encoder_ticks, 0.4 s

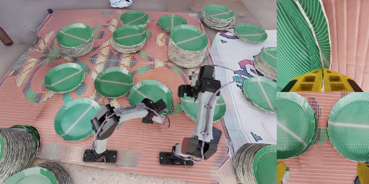R joints -14 79 97 -82 -7 -10, 285 -279 299, 46 1 -89, -2 -100 -2, 94. L joints -57 104 75 -50 -15 44, 240 -56 77, 31 0 -95, -94 16 -30, 2. Camera -185 -5 982, 57 2 -82, 3 -100 0
1894,2944,3155,1115,1973,1932,94,1405,3237,2904,1474,1879,2550,2

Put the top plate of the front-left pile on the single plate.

1894,2944,3155,1115,1973,1932,94,1401,3266,2879,1517,1880,2540,0
